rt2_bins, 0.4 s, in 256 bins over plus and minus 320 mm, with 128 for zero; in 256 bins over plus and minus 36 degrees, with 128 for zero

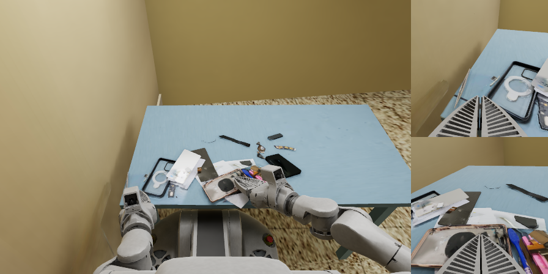R 492 -95 21, 68 54 -49, 54 -83 -15, 0. L 430 241 31, 82 23 -53, 26 -96 0, 3. Camera -58 16 795, 70 0 -71, 0 -100 0

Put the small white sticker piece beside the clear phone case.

0 128 128 128 128 128 128 255 128 128 125 128 128 128 255
